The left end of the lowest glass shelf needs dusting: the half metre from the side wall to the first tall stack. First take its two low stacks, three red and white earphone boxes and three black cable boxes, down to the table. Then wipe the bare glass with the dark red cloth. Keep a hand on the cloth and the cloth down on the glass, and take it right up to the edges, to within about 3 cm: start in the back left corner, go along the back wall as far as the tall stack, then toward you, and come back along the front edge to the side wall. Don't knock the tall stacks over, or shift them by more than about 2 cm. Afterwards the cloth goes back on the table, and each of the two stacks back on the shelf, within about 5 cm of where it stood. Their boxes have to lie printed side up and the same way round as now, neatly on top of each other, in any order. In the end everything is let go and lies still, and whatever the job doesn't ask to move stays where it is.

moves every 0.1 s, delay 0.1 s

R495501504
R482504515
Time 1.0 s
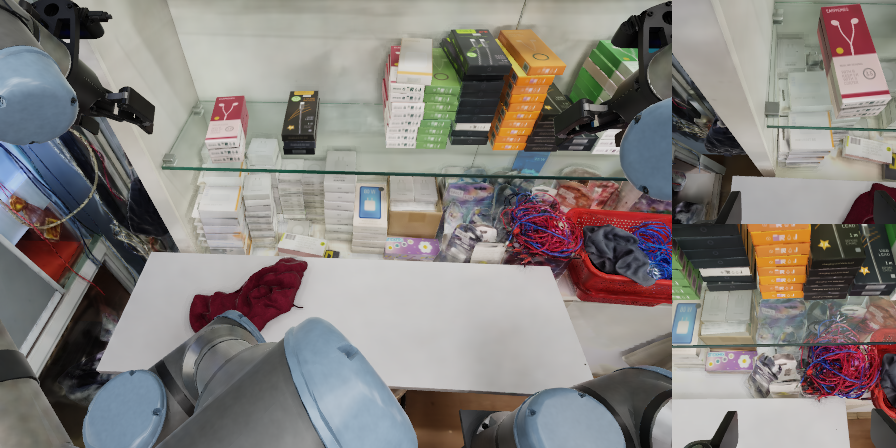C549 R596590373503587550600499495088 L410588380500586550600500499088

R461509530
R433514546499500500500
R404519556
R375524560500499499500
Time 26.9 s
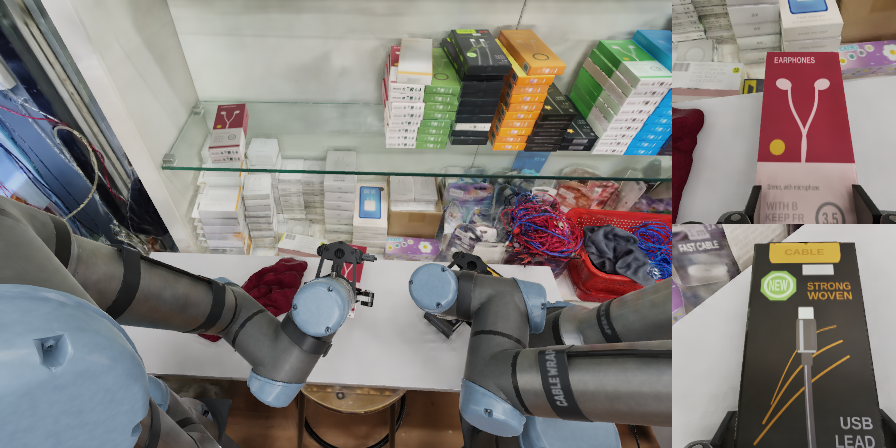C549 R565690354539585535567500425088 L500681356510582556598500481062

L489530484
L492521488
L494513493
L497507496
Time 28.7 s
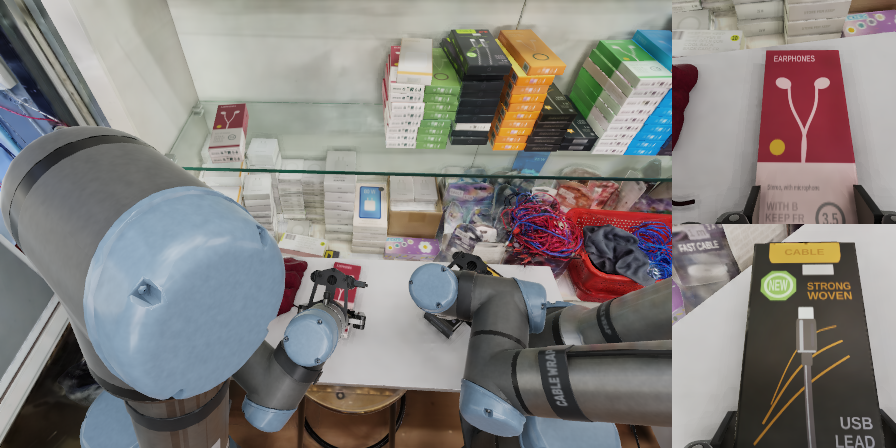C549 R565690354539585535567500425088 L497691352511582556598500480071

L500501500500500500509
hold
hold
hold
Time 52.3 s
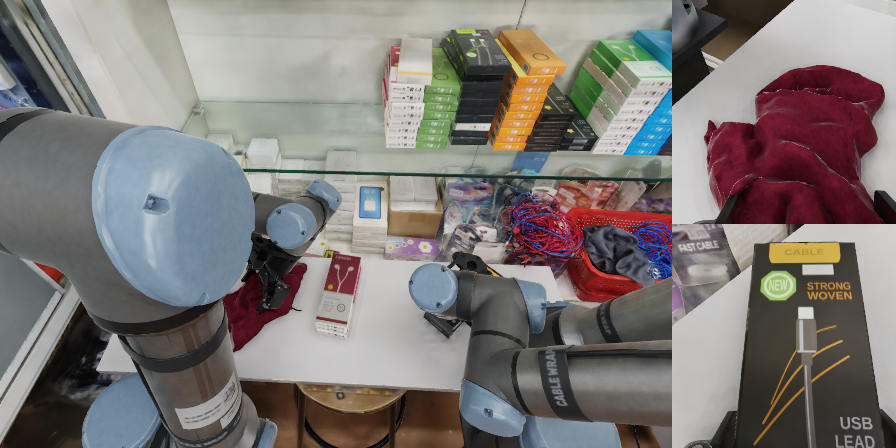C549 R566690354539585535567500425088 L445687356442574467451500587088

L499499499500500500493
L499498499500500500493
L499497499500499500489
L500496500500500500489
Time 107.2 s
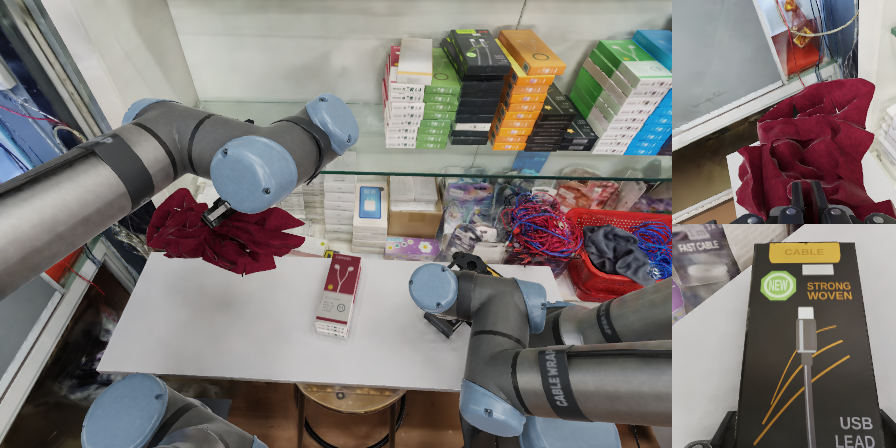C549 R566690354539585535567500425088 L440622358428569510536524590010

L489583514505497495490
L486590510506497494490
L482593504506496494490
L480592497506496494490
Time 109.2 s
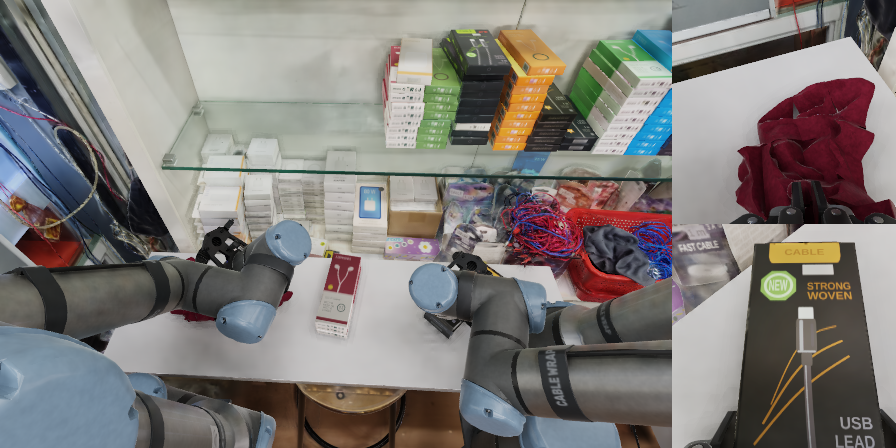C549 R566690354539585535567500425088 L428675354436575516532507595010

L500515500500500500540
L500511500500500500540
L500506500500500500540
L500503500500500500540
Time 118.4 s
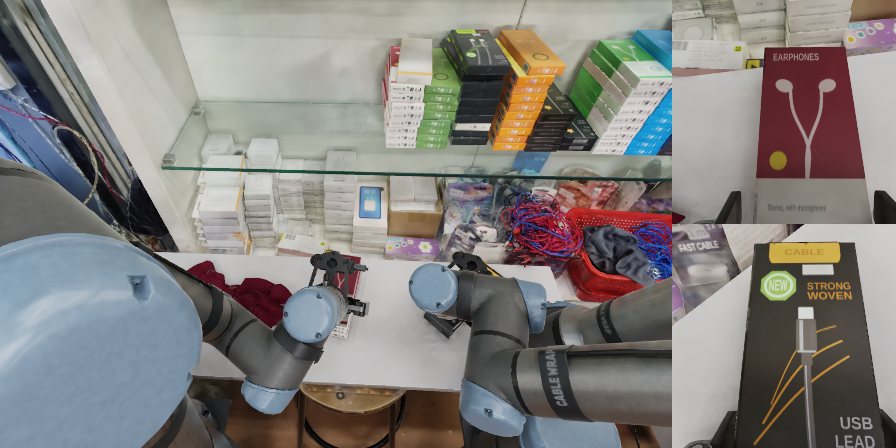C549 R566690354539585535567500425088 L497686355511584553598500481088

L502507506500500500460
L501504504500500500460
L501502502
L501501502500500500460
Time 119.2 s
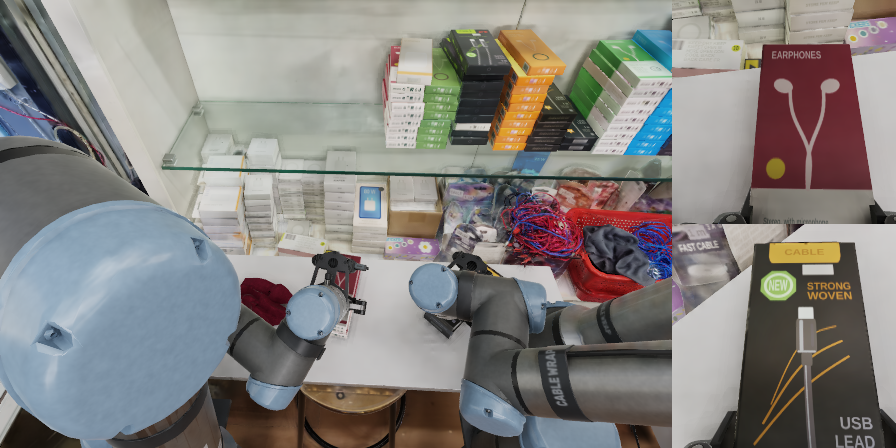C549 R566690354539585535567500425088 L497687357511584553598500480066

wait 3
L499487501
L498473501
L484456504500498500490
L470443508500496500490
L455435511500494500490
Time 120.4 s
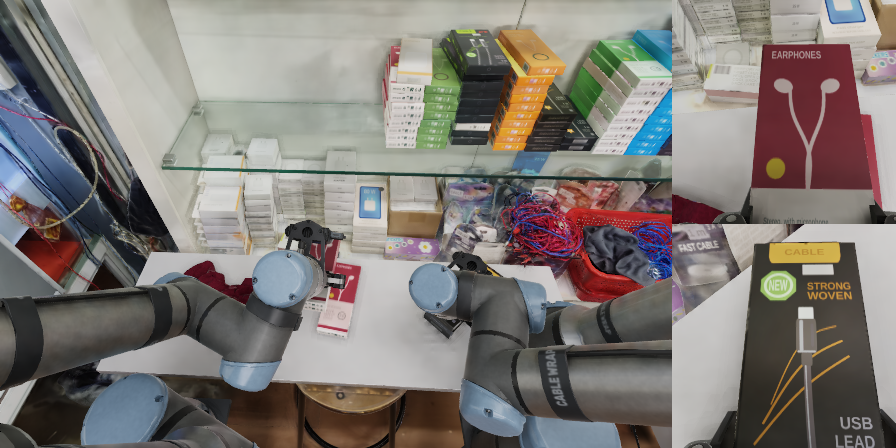C549 R566690354539585535567500425088 L483666360507584553599500487066

L443440512501492500490
L438435514501492500490
L451449510500493500490
L450448510500493500490
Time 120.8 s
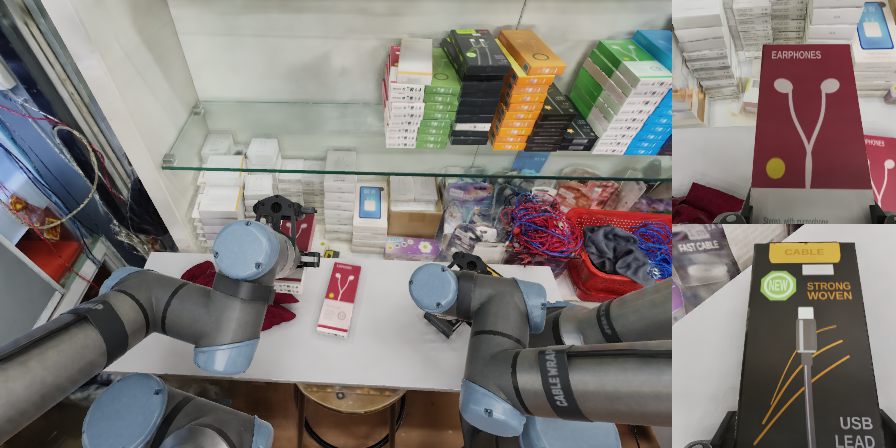C549 R566690354539585535567500425088 L470652363504584554600500493066

L448446510500493500490
L443440514500492500490
L438435517501492500490
L452449513501494500490
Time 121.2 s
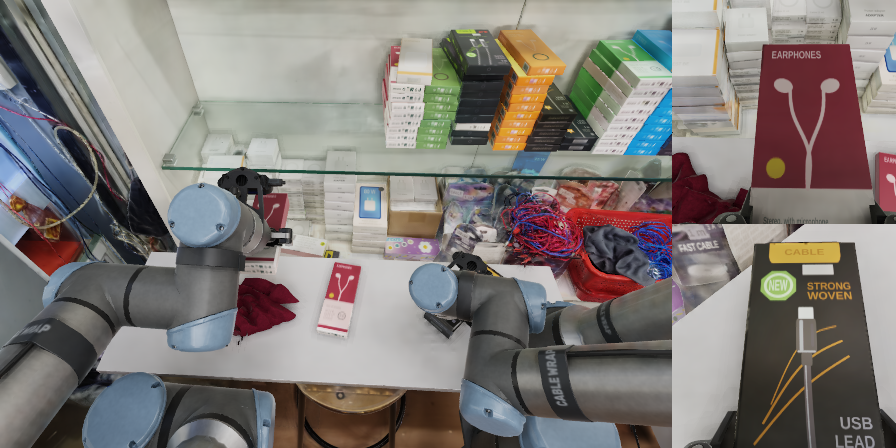C549 R566690354539585535567500425088 L457639366500584554600500499066

L452449520501494500490
L452449527500494500490
L449446537500494500490
L446443544500494500490
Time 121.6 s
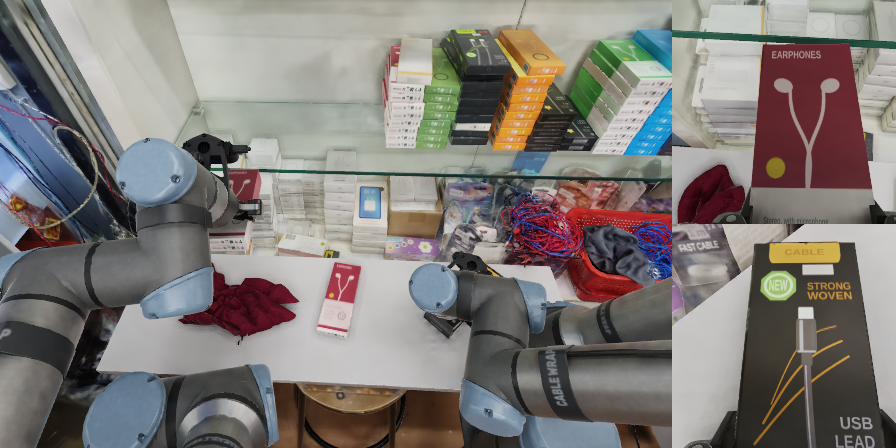C549 R566690354539585535567500425088 L447629370498584554600500504066

L458456536500495500490
L464463532500496500490
L470469528500497500490
L478478521
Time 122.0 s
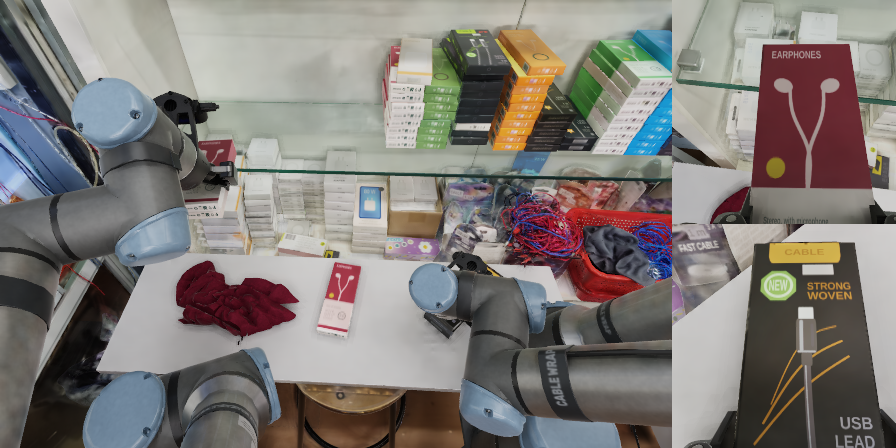C549 R566690354539585535567500425088 L435616380495584554600500508066

L485485514
L492491508
L496495504
L498497503
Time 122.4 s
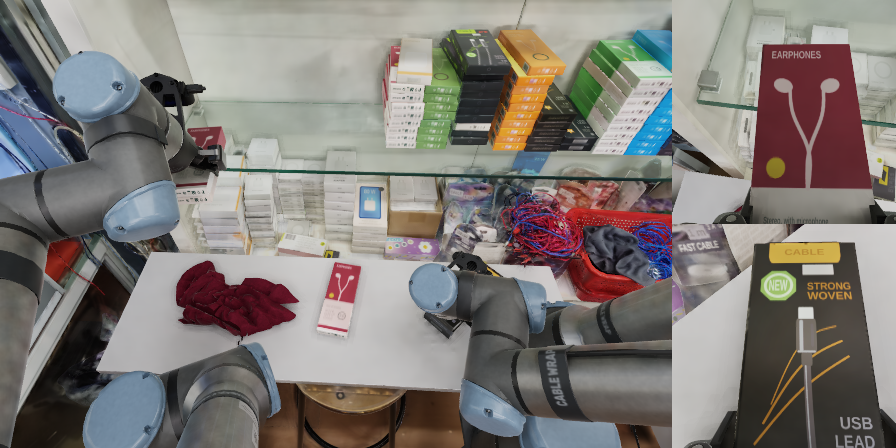C549 R566690354539585535567500425088 L432613383495584554600500509066

L499499502
hold
hold
hold
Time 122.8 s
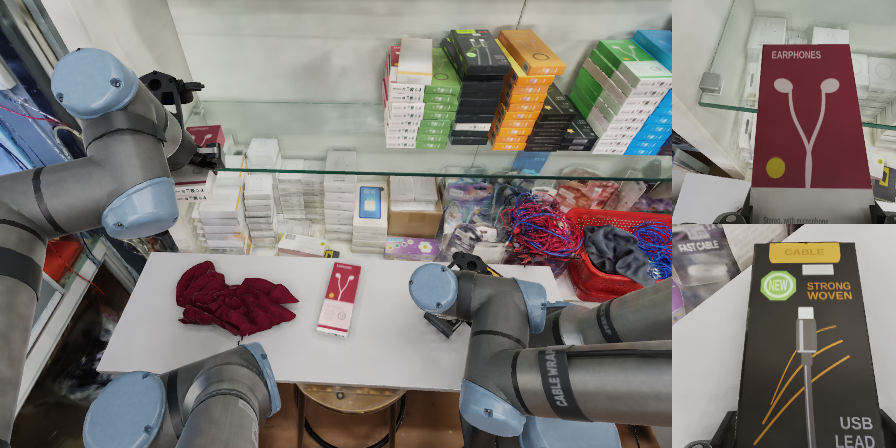C549 R565690354539585535567500425088 L431613384495584554600500509066

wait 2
L500499505
L498499521
L497500544
L496504570
L499512593
L503522608
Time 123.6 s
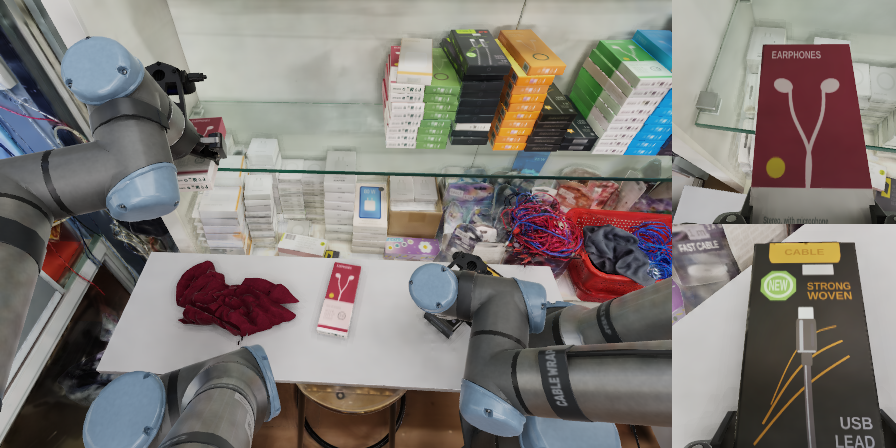C549 R566690354539585535567500425088 L430613395495584554600500509066

L508532611
L512537603
L513534581
L510526555
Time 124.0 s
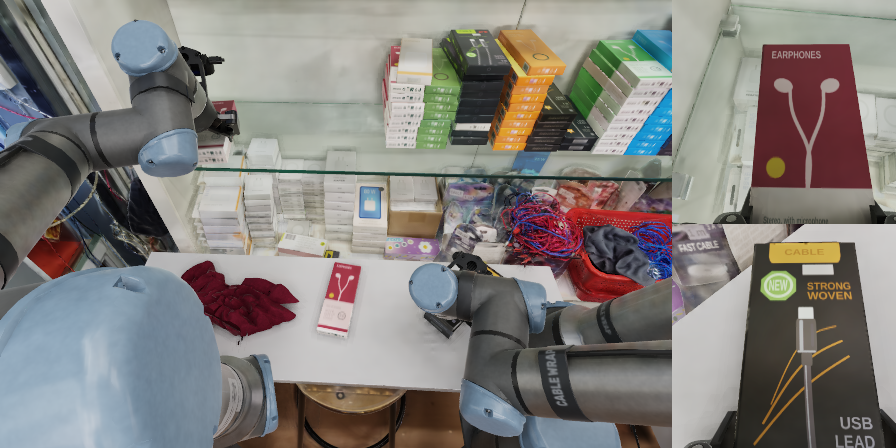C549 R566690354539585535567500425088 L431619418495584554600500509066

L507517532
L504509516
L502504508
L501502503
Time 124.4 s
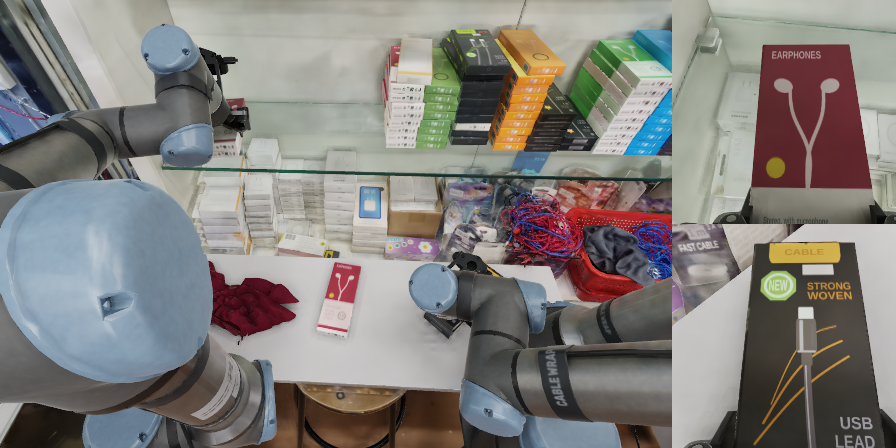C549 R566690354539585535567500425088 L433624429495584554600500509066

hold
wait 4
R500501500500501500500 L500505502
R500502500500502500500 L499511505
R500503501500503500500 L499516507
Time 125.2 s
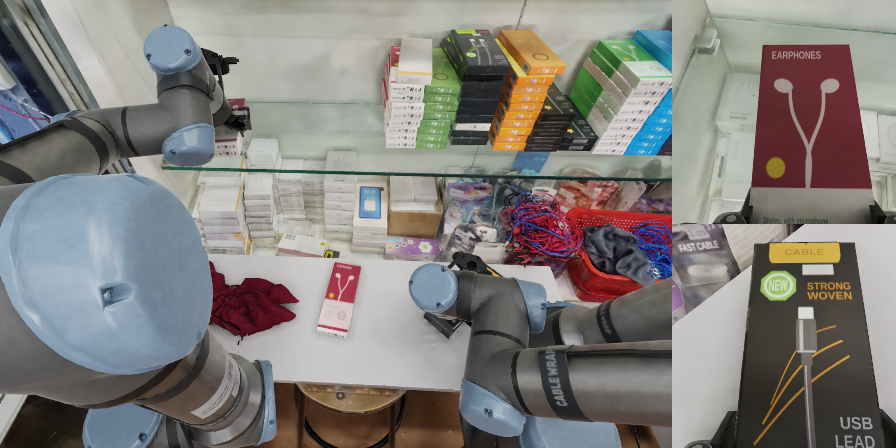C549 R566690354539585535566500425088 L433624430495584554600500509066

R500502501500503500500 L499515506
R499501501500502500460 L500512504500500500522
R499501500500502500460 L500508503500500500522
R499500500500501500460 L500505501500500500522
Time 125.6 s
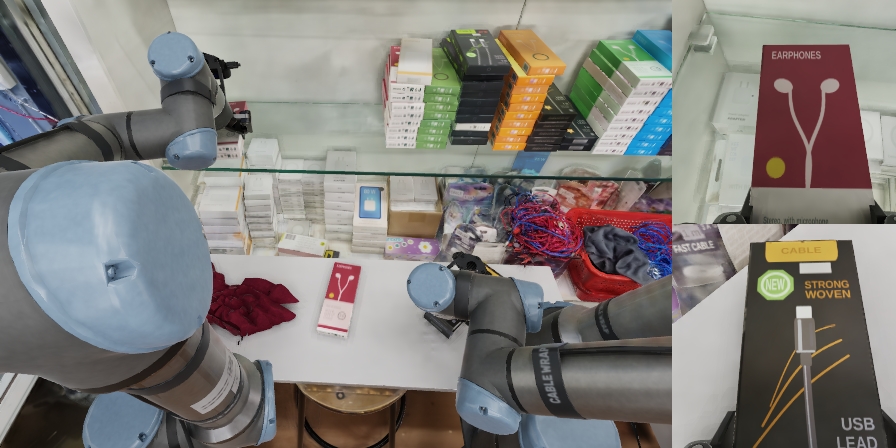C549 R566691354540585534565500424088 L433627431495584554600500509066

L500503500500500500522
R500500500500500500460 L500502500500500500521
R501498499500500500460 L500502500500500500505
R501499499500500500460
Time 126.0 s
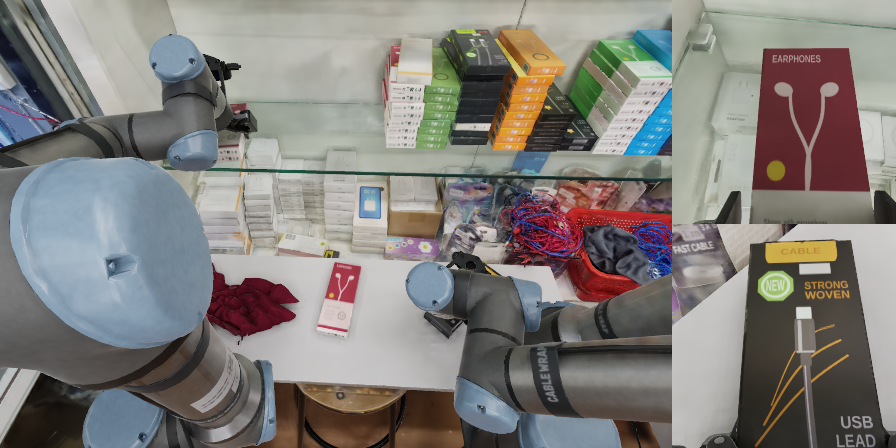C549 R565691354540585534564500423071 L433628431495584554600500509088

R501499499500500500460
R501499499500500500460
hold
hold
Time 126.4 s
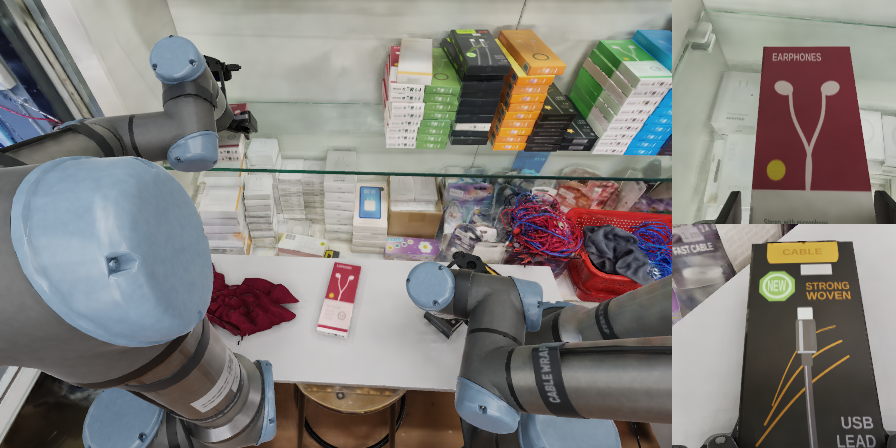C549 R566690354540585534564500423071 L433628431495584554600500509088

hold
hold
R499486500 L501489491
R498471500499498500490 L502480483
R494467501499497500490 L502477479
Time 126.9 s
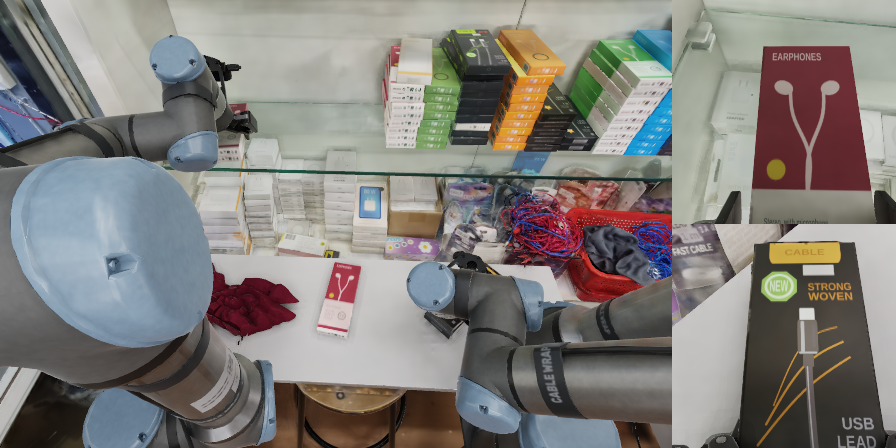C549 R566690354540585534564500423070 L433628431495584554600500509088

R491467502500495500490 L502478478
R490471502500494500490 L501481478
R488474502500493500490 L502484479
R488476502500493500490 L502486479
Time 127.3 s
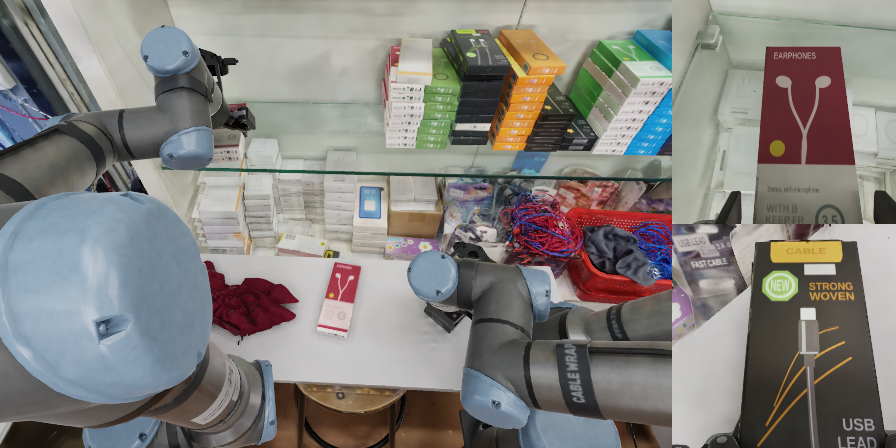C549 R564682354539585534566500425070 L434622426495584554600500510088

R487477502500493500490 L502487480
R487477502500493500490 L501487480
R487477503500493500490 L501488480
R487478503500493500490 L501488480
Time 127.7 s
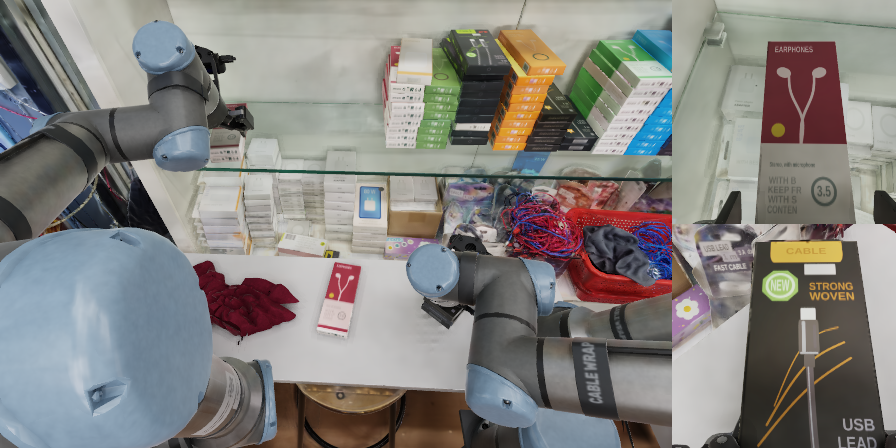C549 R561677355537585536571500429070 L434619421495584554600500510088

R487478503500492500490 L501488480
R486478503501492500490 L502488480
R486478503501492500490 L502488480
R486478503501492500490 L502488480
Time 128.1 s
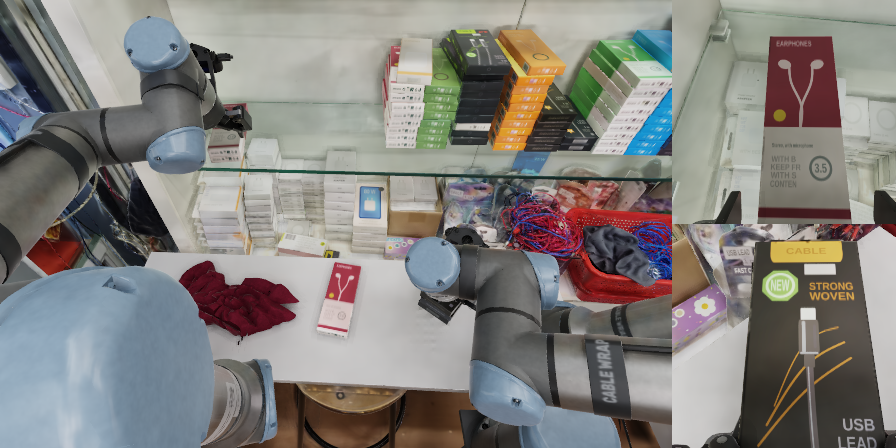C549 R558671355535585539575500433070 L435616416495584554600500510088

R486478503500492500490 L502488480
R486478503500492500490 L501487480
R486478502500492500490 L501487480
R489483502500494500490 L501490485
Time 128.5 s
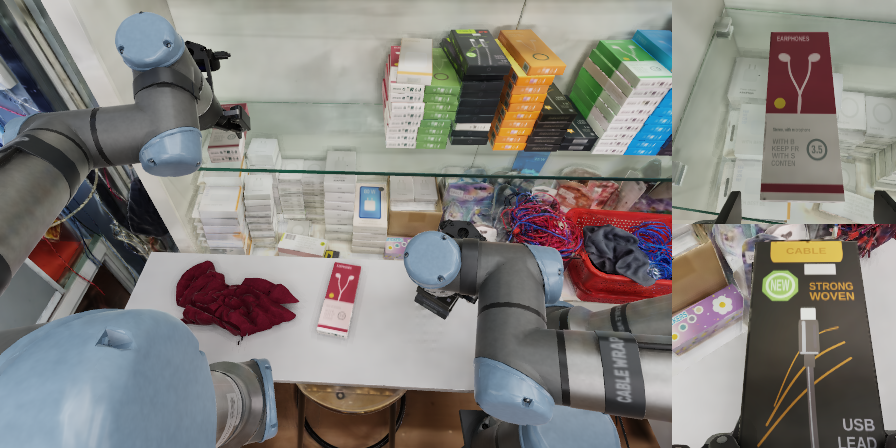C549 R555666356532585541579500438070 L435613412495584554600500510088

R489483502500494500490 L501491485
R489483502500494500490 L501491485
R487482502500494500490 L501490484
R487480503500493500490 L501489482
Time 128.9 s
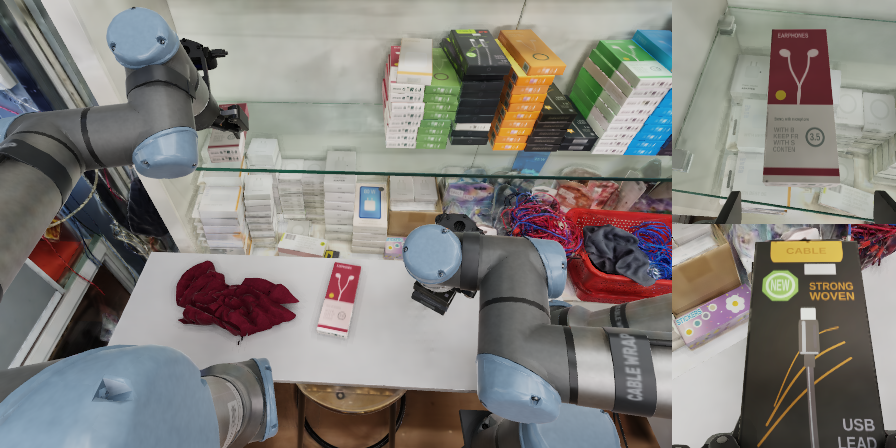C549 R552662356530585542582500443070 L436611408495584554600500510088

R486479503501493500490 L502489481
R486479503501492500490 L502489481
R486478503501492500490 L502489481
R486478502500492500490 L502488481
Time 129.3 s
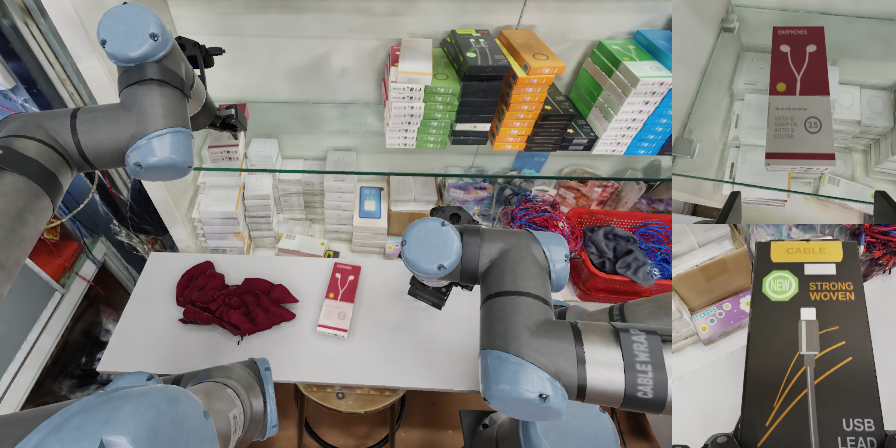C549 R549658356528585544585500447070 L436608404495584554600500510088

R486478502500492500490 L501490483
R485478502500492500490 L501491485
R485478503500492500490 L501492488
R485478503500492500490 L501493489
